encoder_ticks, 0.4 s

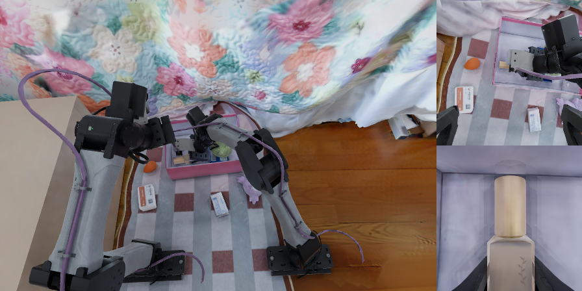R joints 35 137 105 -45 -23 -58, 376 117 28, -5 45 -89, 99 11 -1, 31. L joints -12 74 94 -79 -4 -25, 279 184 337, 51 -4 -86, 20 -97 16, 89. Camera -80 8 890, 51 0 -86, -4 -100 -2
2447,3605,3247,1537,1781,1386,31,1914,2895,3117,1150,2007,1767,89

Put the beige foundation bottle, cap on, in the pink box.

2447,3605,3247,1537,1781,1386,48,1914,2895,3117,1150,2007,1767,72
